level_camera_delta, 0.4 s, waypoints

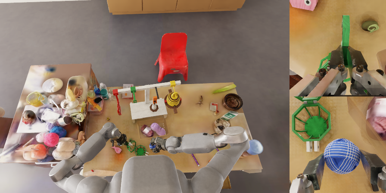R 51 1348 270, -39 91 16, 34 -2 94, 55. L -151 1379 288, 29 95 -12, 39 0 92, 8. Camera 1451, -1 89 46, 100 1 0

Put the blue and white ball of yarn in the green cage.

R449499483501502505490 L500500500500500500492
